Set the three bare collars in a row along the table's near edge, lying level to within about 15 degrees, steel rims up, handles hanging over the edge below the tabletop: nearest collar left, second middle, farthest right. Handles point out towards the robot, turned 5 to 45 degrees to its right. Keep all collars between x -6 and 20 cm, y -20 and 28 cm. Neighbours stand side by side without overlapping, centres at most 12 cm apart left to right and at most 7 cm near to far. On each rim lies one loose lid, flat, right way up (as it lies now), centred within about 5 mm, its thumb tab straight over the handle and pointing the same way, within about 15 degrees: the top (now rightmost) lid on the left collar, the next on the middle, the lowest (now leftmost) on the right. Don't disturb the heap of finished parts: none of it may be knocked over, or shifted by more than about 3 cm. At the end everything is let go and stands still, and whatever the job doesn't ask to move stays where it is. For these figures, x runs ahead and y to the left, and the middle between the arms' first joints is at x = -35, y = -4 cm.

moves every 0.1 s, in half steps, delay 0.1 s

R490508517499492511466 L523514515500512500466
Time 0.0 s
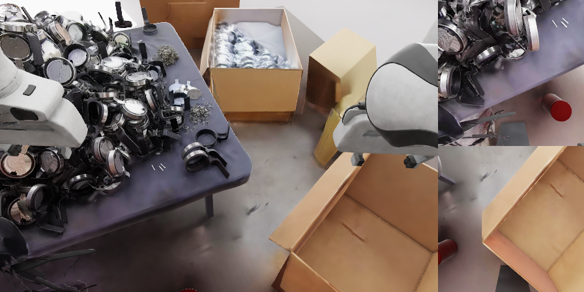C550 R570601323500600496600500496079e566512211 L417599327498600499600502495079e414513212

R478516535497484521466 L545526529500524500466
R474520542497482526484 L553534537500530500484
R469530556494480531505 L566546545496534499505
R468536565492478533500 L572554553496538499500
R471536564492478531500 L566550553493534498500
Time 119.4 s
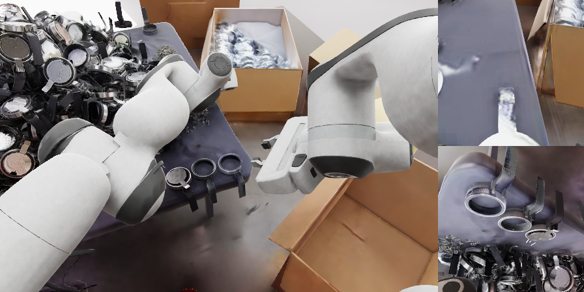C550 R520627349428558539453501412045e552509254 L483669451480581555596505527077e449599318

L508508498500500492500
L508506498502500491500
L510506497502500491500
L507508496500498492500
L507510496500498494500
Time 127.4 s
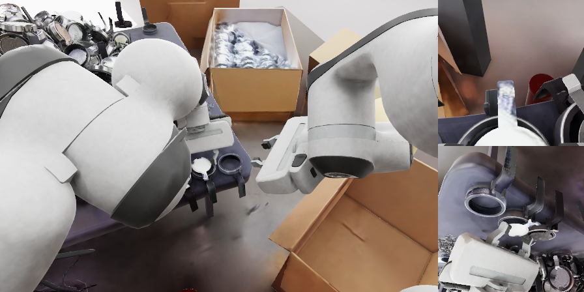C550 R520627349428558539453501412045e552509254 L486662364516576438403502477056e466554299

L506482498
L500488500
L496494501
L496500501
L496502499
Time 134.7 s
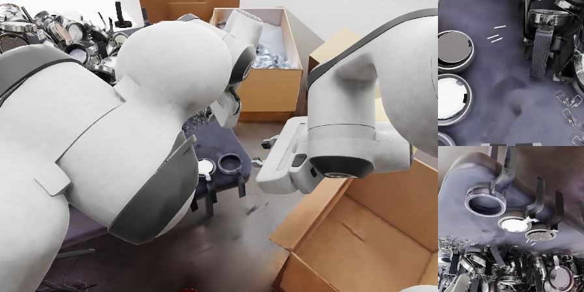C550 R520627349428558539453501412045e552509254 L491642393468593486467503594003e468551295

L504484545504556493500
L504484547504556493500
L504486547505556495500
L502486547503556495506
L502488547503558495500
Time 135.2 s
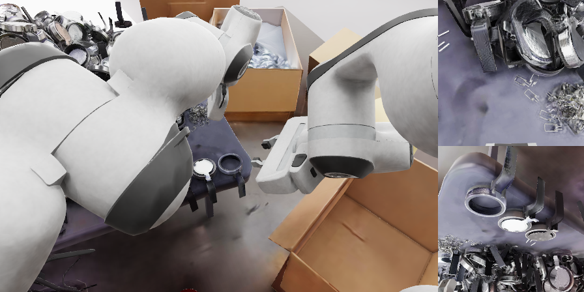C550 R520627349428558539453501412045e552509254 L490641402468595498502503600000e466552297

L502488547503558497500
L500492548503558497500
L500494548503556497500
L500496548504556499500
L500496548504556499500
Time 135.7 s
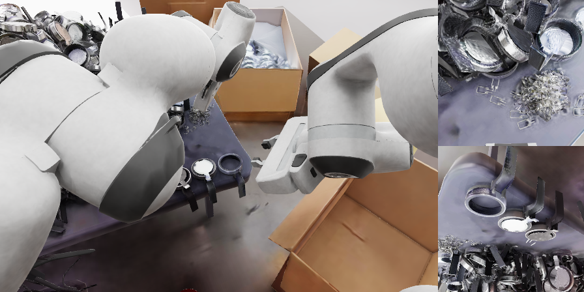C550 R520627349428558539453501412045e552509254 L488641410472596508537503593000e463552300

L501496549504558501500
L501498549506558500500
L501500549506558500500
L499504550506558500500
L499506550506558500500
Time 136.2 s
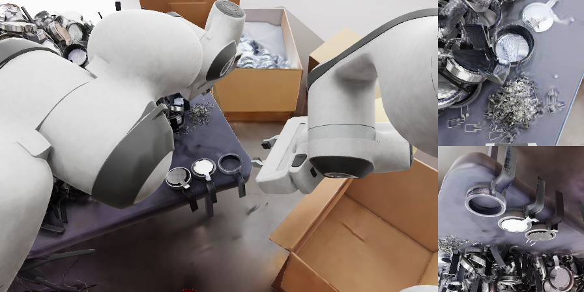C550 R520627349428558539453501412045e552509254 L486641419477596518568503573000e460553303

L499508550509556502500
L504504538509540502500
L507504533508536500500
L510502530506536500500
L510502530506536500500
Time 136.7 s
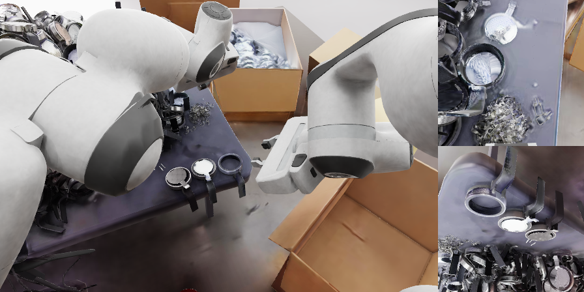C550 R520627349428558539453501412045e552509254 L484642425483595525586502551000e456554307

L509500527506528500500
L509500525508524500500
L511500524508524500500
L511500524508528500500
L509500525508528500500
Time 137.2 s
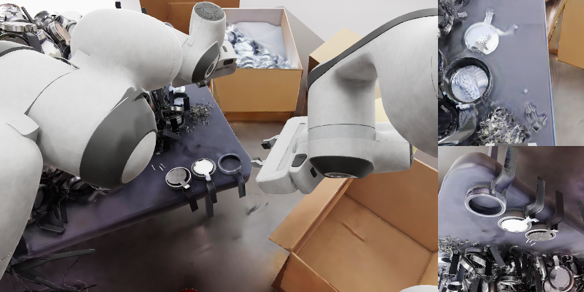C550 R520627349428558539453501412045e552509254 L483643429487595528593502536000e454555309

L508500523506524500500
L511498518506516500500
L514498513506510500500
L517496510506508500500
L517496508506506498500
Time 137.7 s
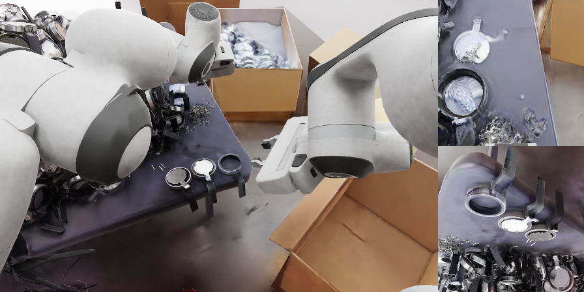C550 R520627349428558539453501412045e552509254 L482644431490595530596502527000e452556310

L517496508506506498500
L515496508506504498500
L510498506506504498500
L505500505
hold
